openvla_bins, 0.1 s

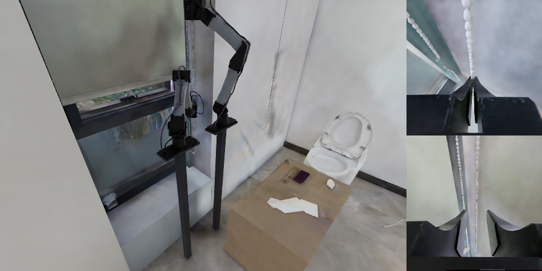R -61 -668 1059, -9 -62 78, 100 -5 8, 32. L -66 -152 1421, 21 -16 96, 97 12 -20, 3. Camera 1572, 0 -85 -52

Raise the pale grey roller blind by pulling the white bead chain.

128 128 128 128 128 128 93 128 128 128 128 128 128 0
